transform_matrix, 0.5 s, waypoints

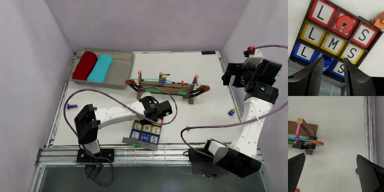R 291 -383 323, 86 1 -51, 1 -100 -1, 82. L 165 22 118, 47 13 -88, 24 -97 -1, 32. Camera -172 23 944, 51 2 -86, 0 -100 -2
right matrix: 0.505 0.008 0.863 0.291 -0.001 -1.000 0.009 -0.383 0.863 -0.005 -0.505 0.323; gripper: 0.082
left matrix: 0.852 0.238 0.466 0.165 0.203 -0.971 0.125 0.022 0.482 -0.012 -0.876 0.118; gripper: 0.032

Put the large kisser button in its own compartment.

right matrix: 0.505 0.008 0.863 0.291 -0.001 -1.000 0.010 -0.383 0.863 -0.006 -0.505 0.323
left matrix: 0.791 0.520 0.323 0.211 0.484 -0.854 0.189 0.011 0.375 0.007 -0.927 0.082
